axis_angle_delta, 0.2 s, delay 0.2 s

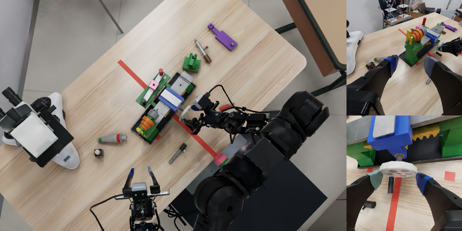R 265 -23 65, 73 32 -60, 16 -94 -31, 58. L 215 238 218, 75 -61 -26, -63 -78 0, 44. Camera 67 239 1402, 17 -16 -97, -69 -72 0

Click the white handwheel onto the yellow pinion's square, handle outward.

right position: 0.6 0.1 0.0; rotation: 0.11 0.54 0.84 0.2; gripper: 4.6
left position: 0.0 0.0 0.0; rotation: 0.66 -0.74 -0.12 0.1; gripper: 4.4
